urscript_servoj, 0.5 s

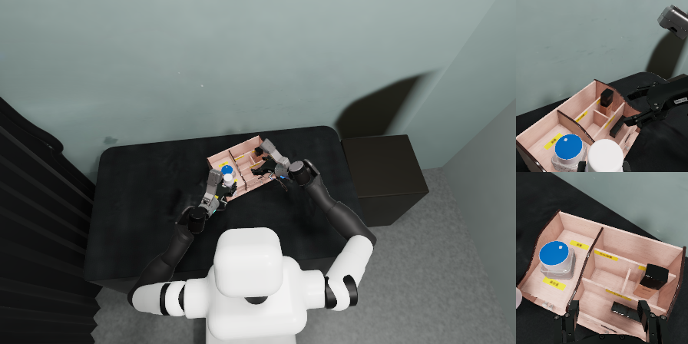R joints 46 35 -45 -90 48 48 11, 565 -27 188, 52 59 -61, 74 -67 -1, 71. L joints -11 35 24 -129 -50 51 20, 467 99 225, 80 -41 -45, -46 -89 -1, 44. Camera -105 -3 1369, 47 -1 -88, -4 -100 0
servoj([0.8013, 0.6188, -0.7928, -1.5751, 0.8299, 0.8305, 0.1947]) # right
rq_move(4) # right
servoj([-0.1920, 0.6097, 0.4252, -2.2458, -0.8794, 0.8824, 0.3553]) # left
rq_move(101) # left

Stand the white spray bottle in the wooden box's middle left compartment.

servoj([0.8269, 0.7209, -0.7826, -1.5379, 0.8260, 0.7842, 0.3083]) # right
rq_move(0) # right
servoj([-0.4407, 0.4918, 0.5364, -2.0703, -0.9298, 0.9259, 0.4125]) # left
rq_move(255) # left
